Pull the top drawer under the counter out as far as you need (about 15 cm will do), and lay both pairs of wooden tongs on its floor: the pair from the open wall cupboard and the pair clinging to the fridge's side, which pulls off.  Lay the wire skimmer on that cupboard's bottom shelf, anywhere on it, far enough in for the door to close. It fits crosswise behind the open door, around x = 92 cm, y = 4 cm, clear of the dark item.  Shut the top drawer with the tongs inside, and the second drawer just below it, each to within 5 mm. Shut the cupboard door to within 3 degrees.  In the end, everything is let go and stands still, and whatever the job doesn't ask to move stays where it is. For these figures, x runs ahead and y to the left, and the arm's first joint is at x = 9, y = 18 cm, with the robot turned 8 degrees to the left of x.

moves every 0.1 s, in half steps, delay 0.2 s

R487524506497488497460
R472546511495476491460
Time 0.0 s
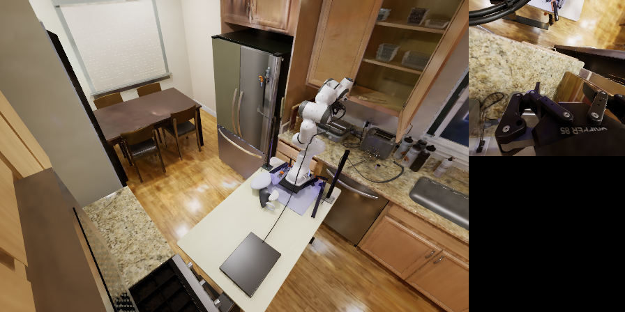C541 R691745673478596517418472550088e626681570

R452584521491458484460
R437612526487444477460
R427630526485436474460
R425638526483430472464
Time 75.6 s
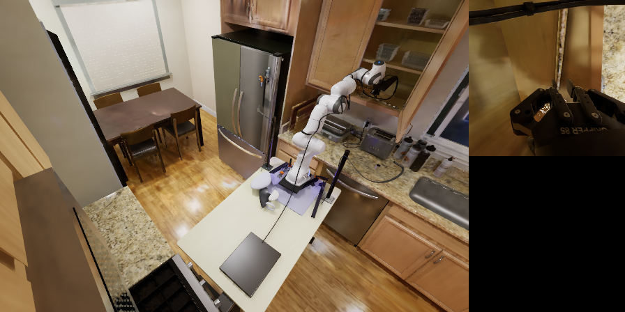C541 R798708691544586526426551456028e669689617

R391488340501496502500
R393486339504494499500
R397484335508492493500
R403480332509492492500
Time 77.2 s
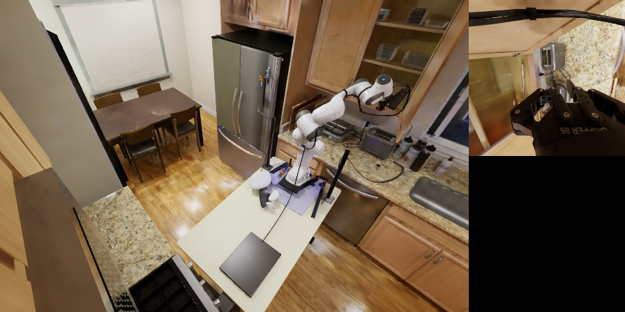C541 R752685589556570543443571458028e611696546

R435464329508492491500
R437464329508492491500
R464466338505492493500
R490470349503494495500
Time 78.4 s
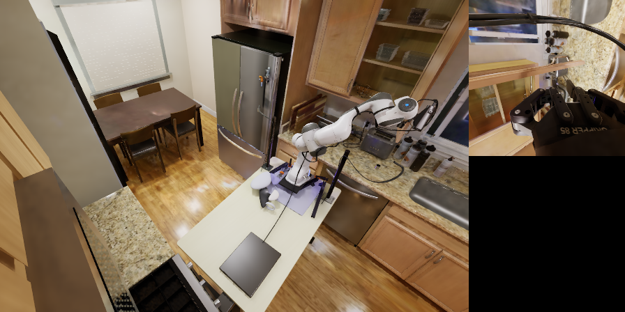C541 R754675534561557555457582463028e622708530

R598476457492500507500
R592476483491498505500
R579478526491496505500
R569480557491494505500
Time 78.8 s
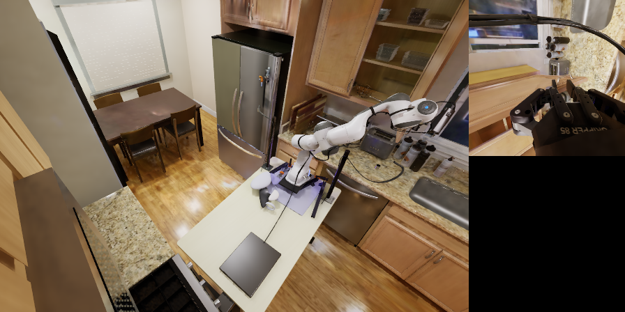C541 R771674527559558557456582462028e642705530

R556484576491494505500
R551488583491494505500
R546490574493498504500
R544490562495500504500
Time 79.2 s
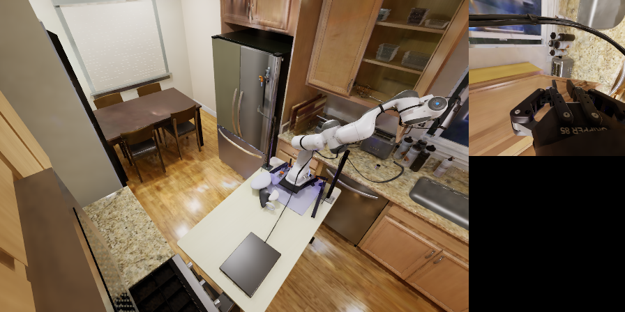C541 R780673538555558560459581459028e653704533

R533494535495504504500
R522496510497506505500
R513496494497510505500
R509494486498510504500
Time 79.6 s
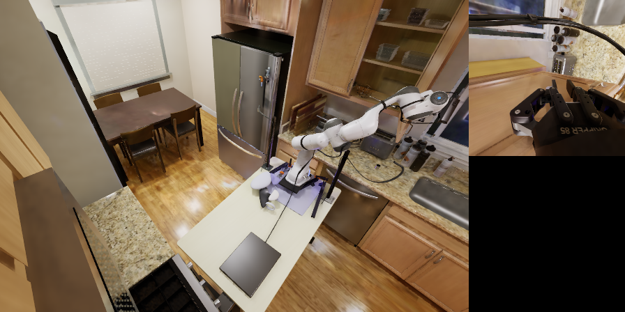C541 R785672549552559561461581455028e657703535

R509492486498510504500
R508492488498510504500
R508492491498508504500
R506494495497506503500
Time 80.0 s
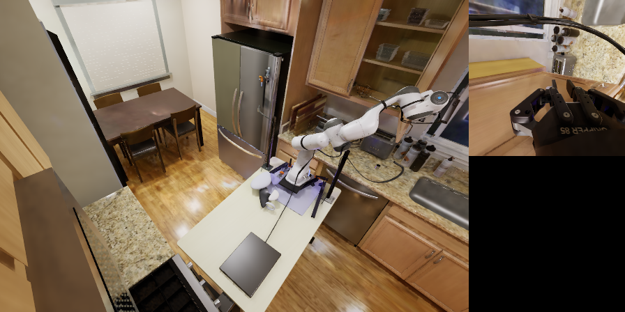C541 R786673549553560560460580456028e658702536

R504496499
hold
hold
R497504500
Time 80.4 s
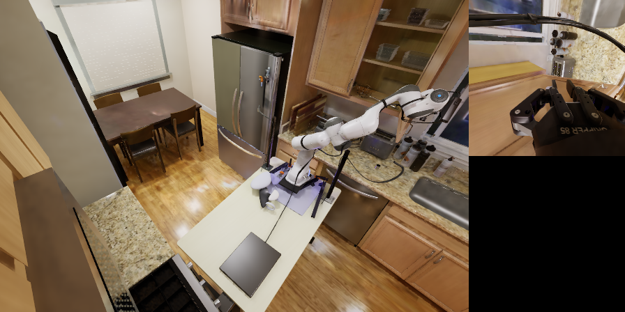C541 R787671548555561558458579456028e659701537

R494504500
R494504500
R496504501
R496502501
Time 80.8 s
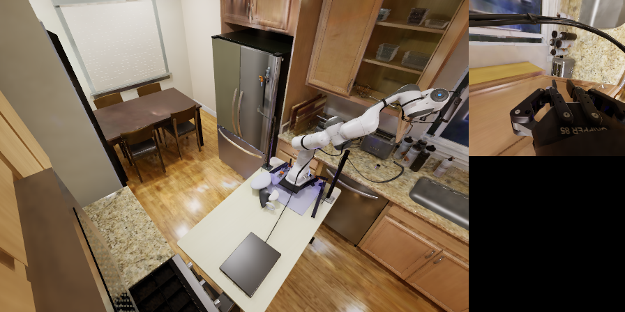C541 R787671548554561557458579456028e659701538

hold
hold
R477500520502494499472
R455500537502492499472
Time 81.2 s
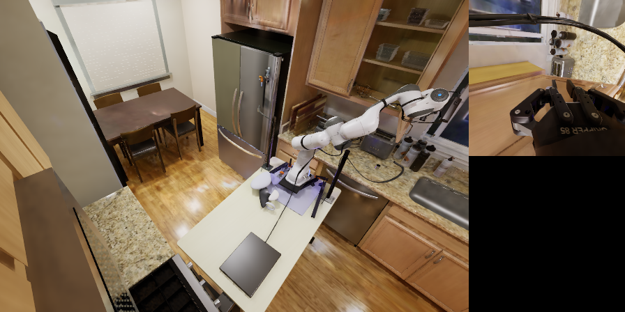C541 R787672548554561558457579456028e659701537

R421502567502488499475
R394502588503484500485
R378504604503486500494
R373506617504486499500
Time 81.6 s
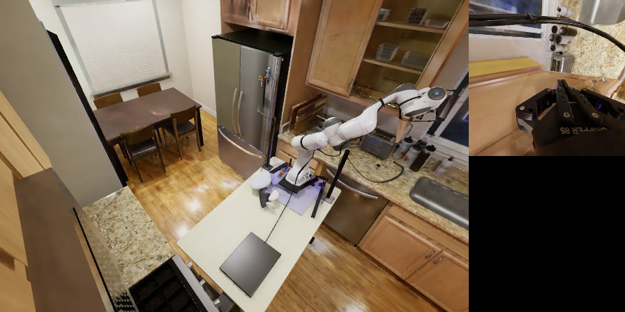C541 R781671553552562559459578453003e654701536

R376508625506492498500
R381510628506496498500
R386514634506500498500
R391514636507504496500
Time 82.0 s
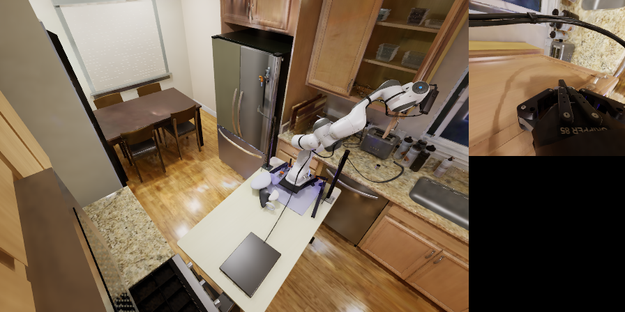C541 R762670570547563561461577450000e636702533

R399516642509510498500
R404518645507516499500
R414520650507516499500
R424522652504516499500
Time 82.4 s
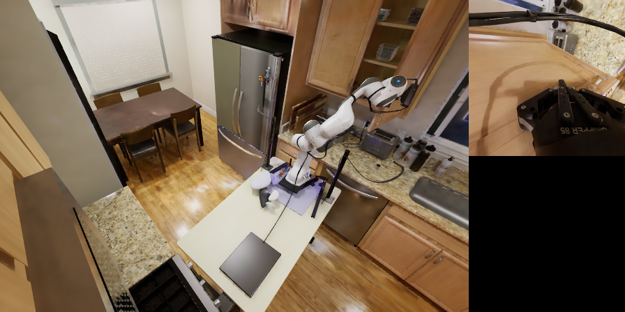C541 R747669589550563560460578452000e623703534

R436524655504512499500
R446524657506508500500
R457522657506506500500
R467522657506504500500
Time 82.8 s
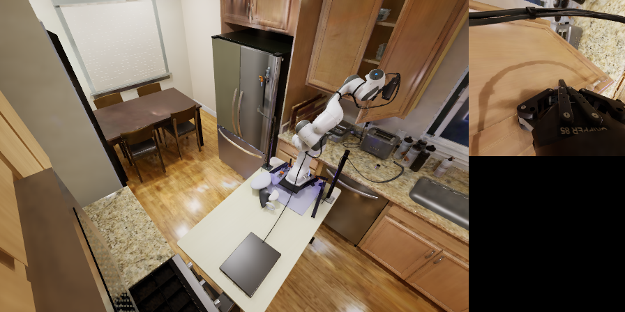C541 R736669612554562557458579454000e615703537

R480520656
R490520658
R501520656
R510518654
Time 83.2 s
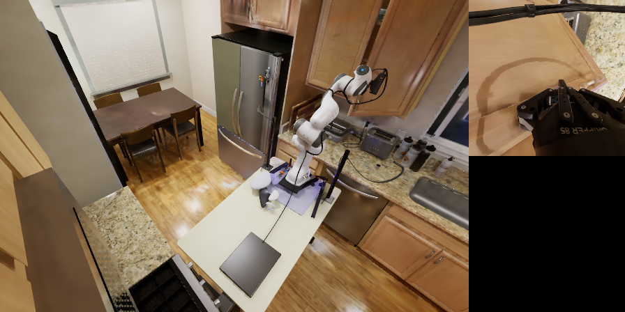C541 R730669632555561558459580455000e614700540

R523518647
R530516644
R539512636
R547508632
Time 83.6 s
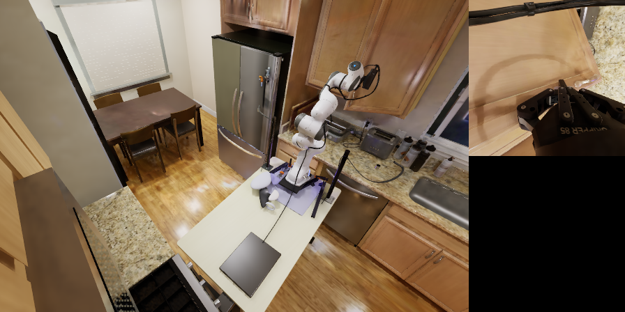C541 R730670653555560557459580455000e617693548

R555506630
R560506629
R566506626
R570506622
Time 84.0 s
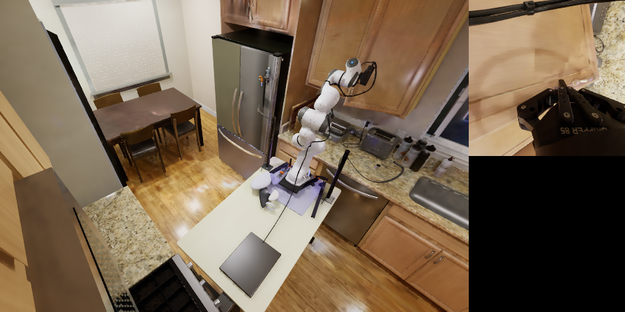C541 R734671672555560557459580455000e623686558

R572506612
R574506605
R571506592
R570506582
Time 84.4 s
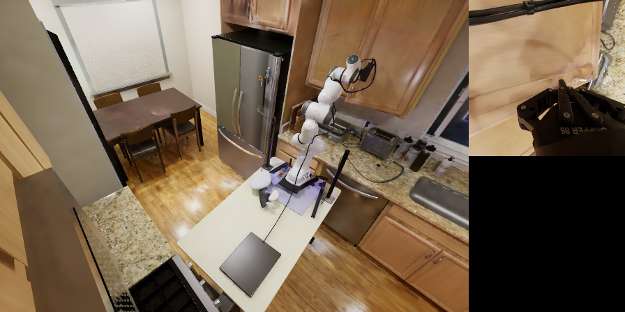C541 R741671688555561557459579455000e632681570

R568506571
R568506563
R566506557
R564508555
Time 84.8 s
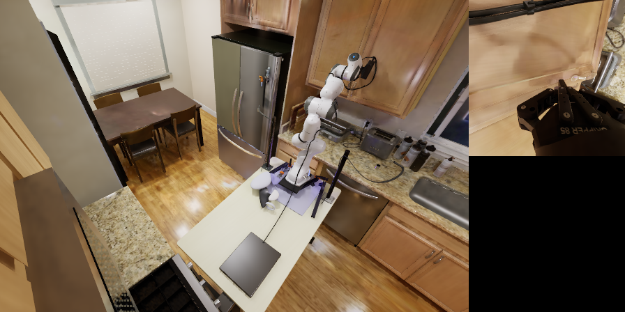C541 R749671700555561557459579455000e639678582

R553508539
R541508525
R530508513
R524510506
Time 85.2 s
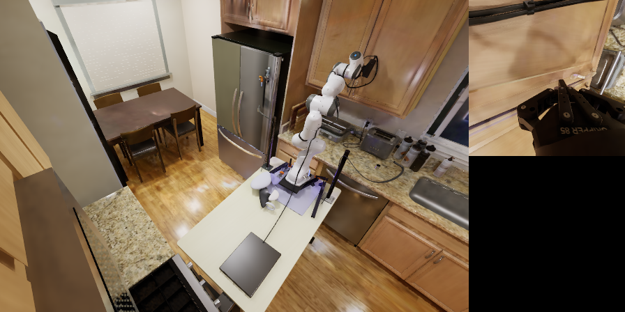C541 R754671706555561557458579456000e643678588

R521512503
R521514500
R520514501
R515510502
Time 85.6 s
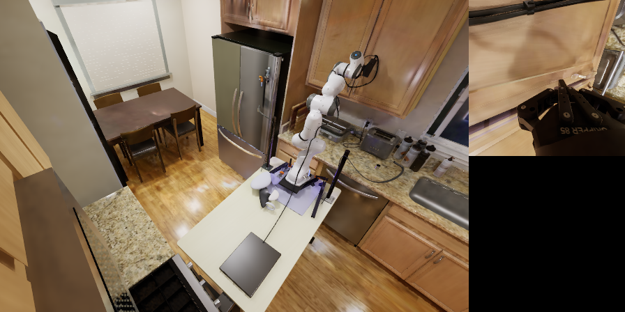C541 R755670707555561557457579457000e644678590

R507506502
R504504502
R504504502
R504504502
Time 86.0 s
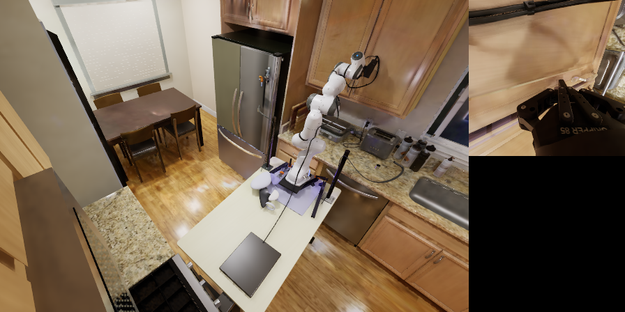C541 R757671707555561557457579457000e644678590

R504504502
R504504502
R504504502
R504504502
R504504502
R504504502
R504504502
R486500481500500500540
R466498461500500500540
R435492426500500500540
R407488398499500498540
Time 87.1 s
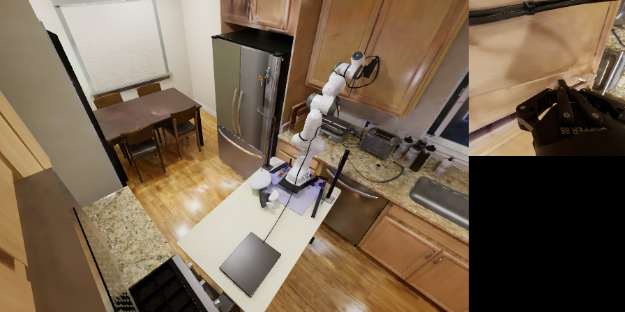C541 R756671706554561557457579456007e643678589

R398492390499500498540
R398502390497502500540
R423514416497504503540
R448522444494506502540
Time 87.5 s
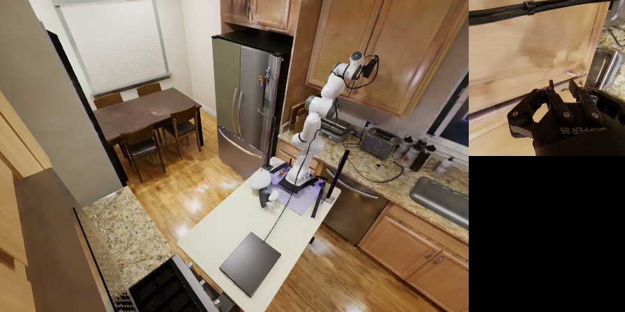C541 R748667697554559560459581457042e638678580

R471526467494506502532
R483526480494508502523
R488522484494508502514
R488518484496508501506
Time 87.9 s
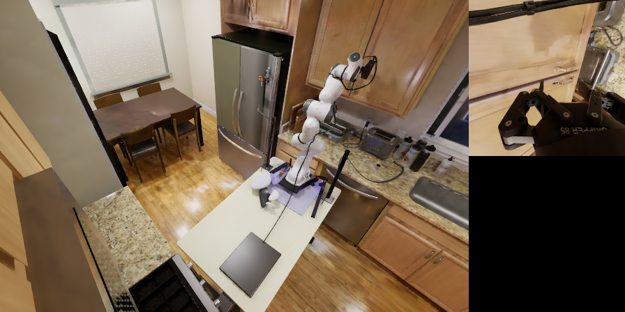C541 R742667691553559560459580457082e633680572

R488512484496506501500
R490506485
R492502488
R496500493
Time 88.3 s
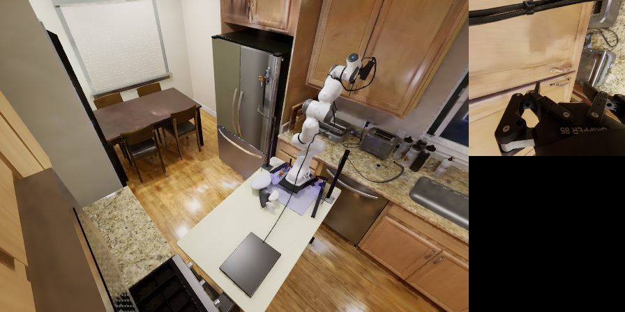C541 R741669689555561557458579456088e632680572

hold
hold
R501500504
R503500503
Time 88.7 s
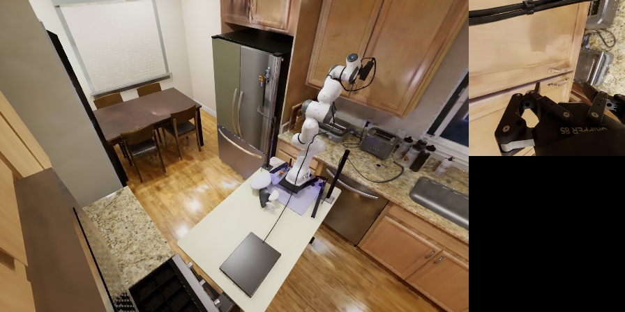C541 R740669688555561557457579456088e631680571

R503498503
R503498503
R503498503
R503498503
R503498503
R503498503
R503498503
R503498503
R503498503
R503496503
R501496502
R501496502
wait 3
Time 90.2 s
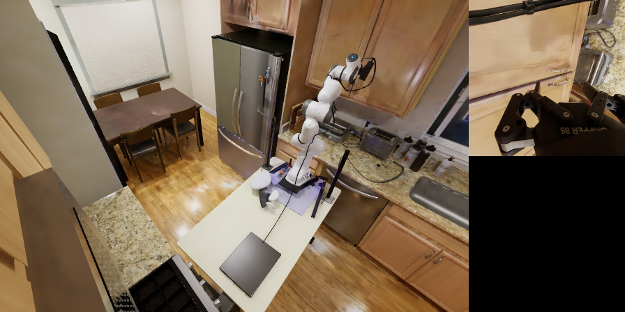C541 R740669688555561557457579456088e631680571

hold
hold
hold
hold
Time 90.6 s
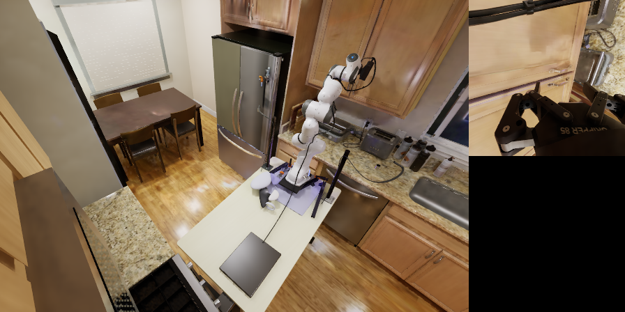C541 R740669688555561557457579456088e631680571

done
